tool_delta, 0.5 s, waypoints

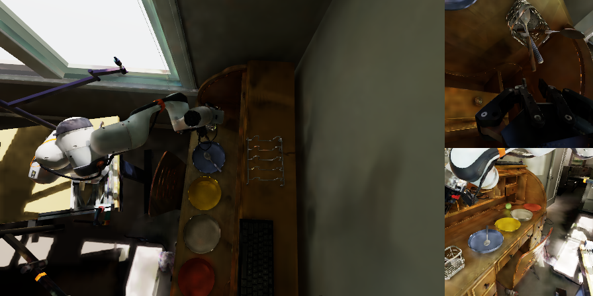R -29 1039 515, 29 83 48, -58 -25 78, 27. Camera 1270, 0 96 28, 100 0 0

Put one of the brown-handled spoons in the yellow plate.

R509487530445489463499
